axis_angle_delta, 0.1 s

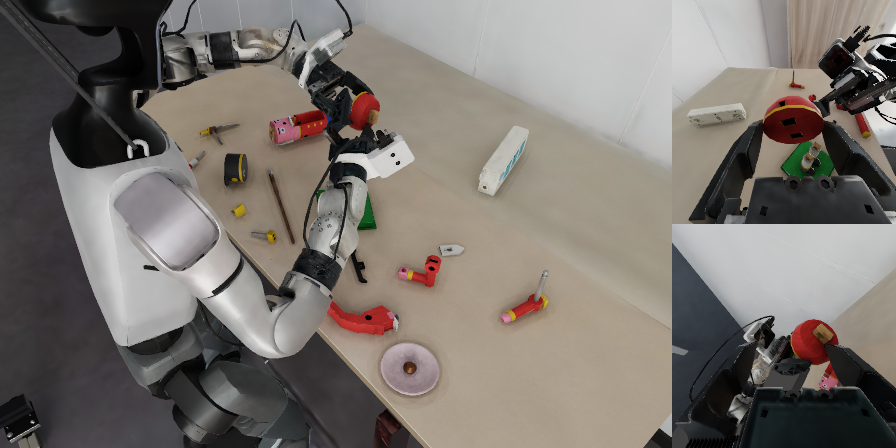R 344 8 212, 61 72 34, 53 -5 -85, 79. L 374 40 191, 28 -91 -32, -96 -27 -8, 62. Camera -66 -547 624, 40 61 -69, 83 -56 0

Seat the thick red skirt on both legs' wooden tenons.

right position: 0.0 0.0 0.1; rotation: 0.35 -0.04 -0.94 0.2; gripper: 8.0
left position: -0.4 -0.7 1.8; rotation: -0.87 -0.41 -0.29 6.8; gripper: 4.9
